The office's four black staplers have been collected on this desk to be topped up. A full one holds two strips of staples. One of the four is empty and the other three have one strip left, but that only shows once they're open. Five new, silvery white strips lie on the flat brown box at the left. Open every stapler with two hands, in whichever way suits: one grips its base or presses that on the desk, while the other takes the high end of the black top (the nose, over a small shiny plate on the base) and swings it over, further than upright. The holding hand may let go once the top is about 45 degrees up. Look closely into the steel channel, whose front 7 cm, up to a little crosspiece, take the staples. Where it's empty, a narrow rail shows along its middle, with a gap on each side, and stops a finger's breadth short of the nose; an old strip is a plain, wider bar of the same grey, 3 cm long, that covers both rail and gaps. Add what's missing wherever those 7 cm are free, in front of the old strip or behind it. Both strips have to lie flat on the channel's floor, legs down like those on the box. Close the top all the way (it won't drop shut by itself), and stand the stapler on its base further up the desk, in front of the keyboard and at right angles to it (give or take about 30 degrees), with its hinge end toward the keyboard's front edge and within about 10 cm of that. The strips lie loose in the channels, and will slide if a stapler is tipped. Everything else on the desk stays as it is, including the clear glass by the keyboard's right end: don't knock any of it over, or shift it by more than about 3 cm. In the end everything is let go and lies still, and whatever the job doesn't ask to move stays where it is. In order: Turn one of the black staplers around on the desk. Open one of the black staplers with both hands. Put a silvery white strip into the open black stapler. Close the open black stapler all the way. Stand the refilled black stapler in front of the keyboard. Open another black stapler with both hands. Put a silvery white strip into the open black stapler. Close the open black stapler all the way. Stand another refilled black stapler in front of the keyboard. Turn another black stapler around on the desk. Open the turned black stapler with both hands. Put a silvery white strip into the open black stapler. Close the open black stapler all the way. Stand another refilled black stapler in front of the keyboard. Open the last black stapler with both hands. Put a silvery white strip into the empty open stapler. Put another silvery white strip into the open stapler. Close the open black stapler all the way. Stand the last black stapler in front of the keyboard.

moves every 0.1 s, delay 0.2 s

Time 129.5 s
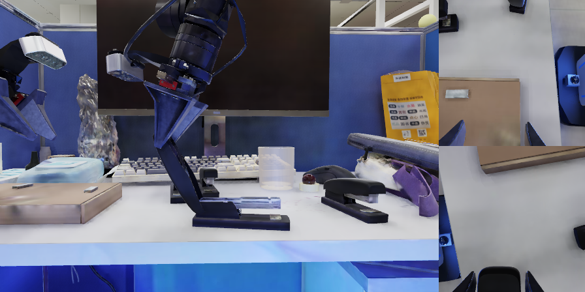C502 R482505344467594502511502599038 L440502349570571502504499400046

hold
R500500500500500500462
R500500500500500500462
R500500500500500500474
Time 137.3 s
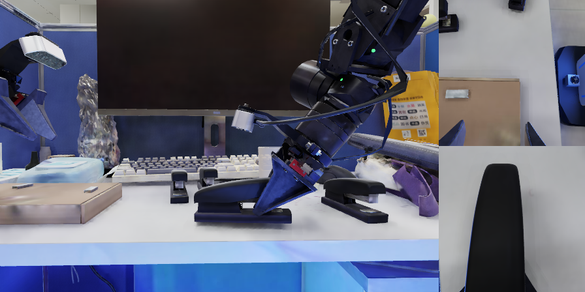C502 R512522341438578507514502599030 L440502349571571502504499400046

R497471537501530502490
R495472543502531503490
R495476547503532503490
R496482548502532503490
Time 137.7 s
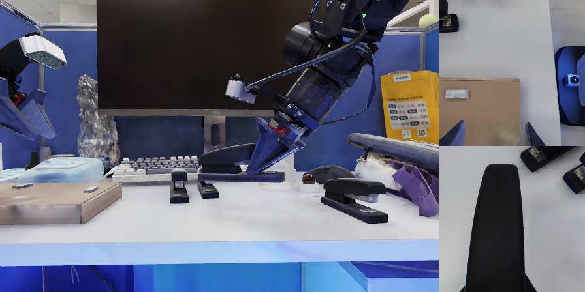C502 R511513353445579527546502589030 L440502349571571502504499400046

R497488548502532503490
R497489549503532503490
R497493548504532503490
R497497547504532503490
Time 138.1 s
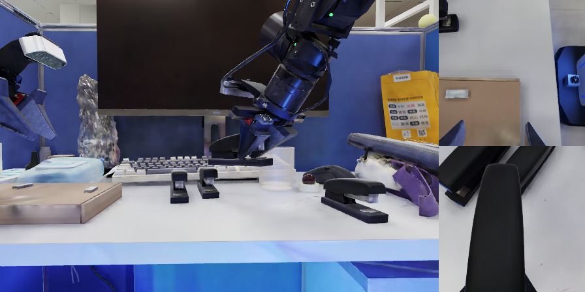C502 R510512370462580547578500563030 L440502349571571502504499400046

R498505543503532502490
R500512540503533502490
R501517528503521502490
R501519519503510502490
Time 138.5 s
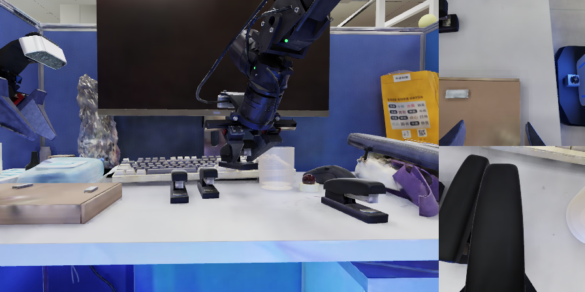C502 R508517386484579559596499528030 L440502349571571502504499400046

R499512513504503502490
R498504512506502503490
R498499510506502502490
R499500508505501502490
